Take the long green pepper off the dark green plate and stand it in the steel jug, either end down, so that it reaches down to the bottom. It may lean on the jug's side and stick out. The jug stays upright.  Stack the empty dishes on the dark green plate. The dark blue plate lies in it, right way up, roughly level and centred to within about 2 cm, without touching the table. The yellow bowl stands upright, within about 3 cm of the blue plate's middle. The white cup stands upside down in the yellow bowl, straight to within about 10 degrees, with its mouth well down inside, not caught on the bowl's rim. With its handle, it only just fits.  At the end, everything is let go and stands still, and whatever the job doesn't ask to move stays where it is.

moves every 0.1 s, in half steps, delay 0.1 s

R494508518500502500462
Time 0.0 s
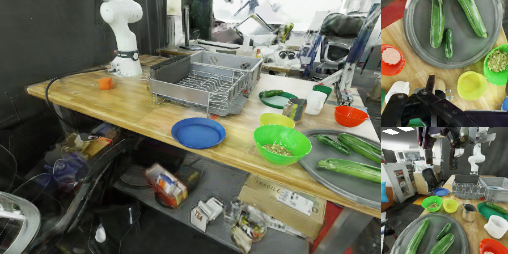C532 R624518381492599492416489447088e648415273

R490514537500502500462
R475540585504518499466
R462564629508532498475
R449586664511562496483
R443602684513582495492
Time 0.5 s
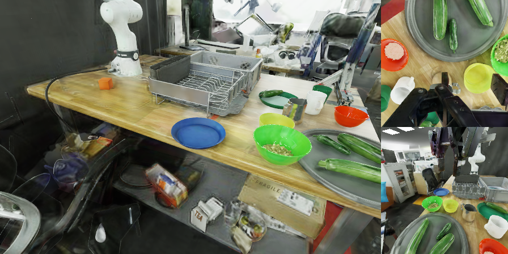C532 R622522390492600496411491455054e644416280

R440610695516598499500
R438610697519606502500
R441608699520610506500
R443604699521612510500
R445602700521612514500
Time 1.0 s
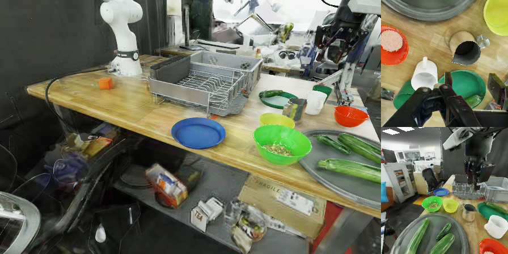C532 R612542421494599512401492514051e630426307

R447602702524610517500
R448604704527610521500
R446604704528608525500
R447608700526596525500
R446610696523584524500
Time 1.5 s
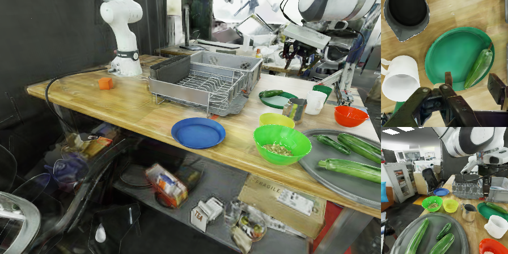C532 R603560453496596529435475572051e616448328

R456610665518560517500
R464610635515540511500
R472592590508520507500
R484570559505510505500
R492538537501506504500
